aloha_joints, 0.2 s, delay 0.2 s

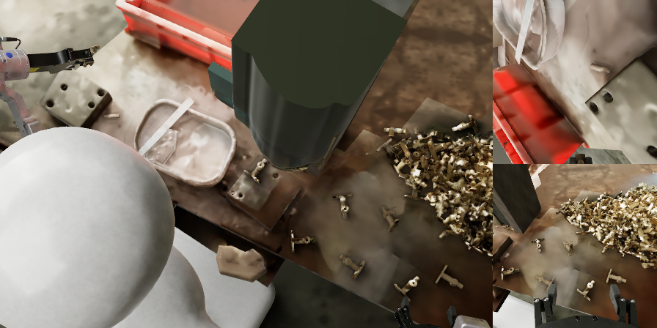R joints -72 31 82 -126 49 35 55, 246 -437 211, 74 30 -61, 36 -93 -2, 69. L joints -21 114 70 -120 33 -4 15, 331 374 94, 68 -36 -64, -37 59 -72, 13. Camera 84 -183 1167, 21 14 -97, 54 -84 0
[-0.375, 1.987, 1.213, -2.086, 0.575, -0.073, 0.256, 0.18, -1.253, 0.539, 1.432, -2.202, 0.854, 0.611, 0.955, 1.00]

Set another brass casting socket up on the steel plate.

[-0.415, 2.058, 1.423, -2.157, -0.052, -0.266, 0.416, 0.00, -1.253, 0.539, 1.432, -2.202, 0.854, 0.611, 0.955, 1.00]
